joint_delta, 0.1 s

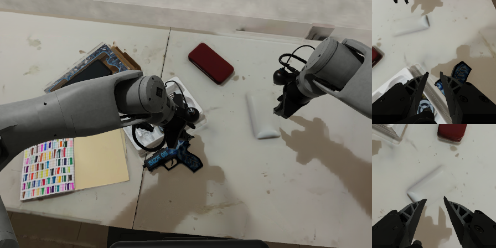R joints 2 -32 -26 -87 45 43 41, 449 -274 70, 9 15 -98, 87 -50 1, 47. L joints 17 -53 10 -98 -37 34 -36, 373 -19 59, 0 -46 -89, -99 11 -6, 33. Camera 107 0 806, 36 0 -93, 0 -100 0

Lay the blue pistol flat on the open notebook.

R500500500500500500500501 L445446570480603458394499
